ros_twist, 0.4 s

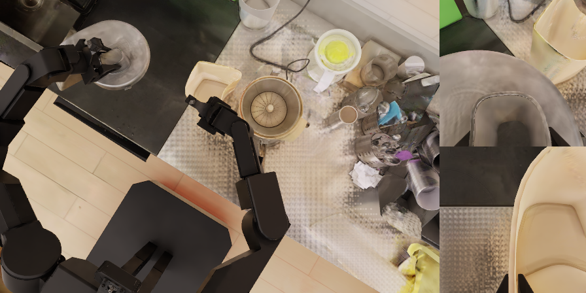R 547 83 188, 9 50 -86, 100 -2 10, 5. L 514 345 376, 61 -46 -65, -61 -80 0, 43. Camera 386 -72 1392, 7 4 -100, 52 -86 0

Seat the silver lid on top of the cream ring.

right_twist: {linear: {x: 0.001, y: -0.015, z: -0.022}, angular: {x: 0.00, y: 0.00, z: 0.00}}
right_gripper: {position: 0.000}
left_twist: {linear: {x: 0.000, y: 0.000, z: 0.000}, angular: {x: 0.00, y: 0.00, z: 0.00}}
left_gripper: {position: 0.000}
